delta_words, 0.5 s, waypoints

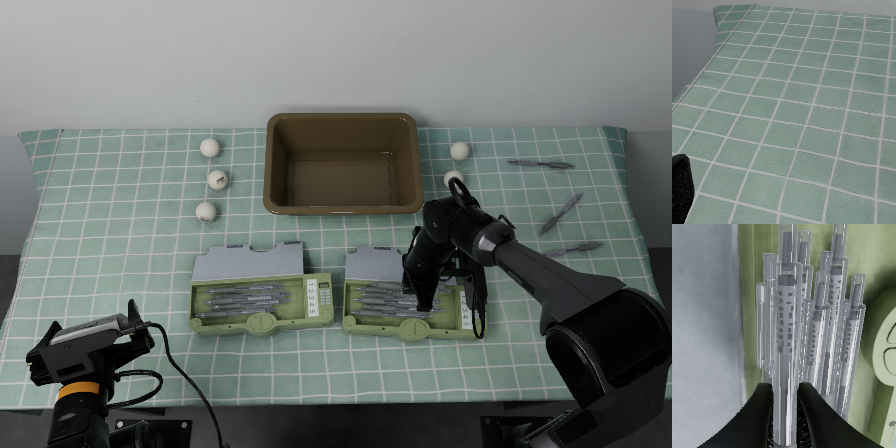R 140 794 256, -14 98 -11, -4 -12 -99, 10. L -339 689 168, -31 43 85, 95 5 32, 99. Camera 871, 1 91 43, 100 -1 0

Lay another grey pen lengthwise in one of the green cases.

R left 1 down 4 near 2 tipnear 1 close 5 L right 0 open 1
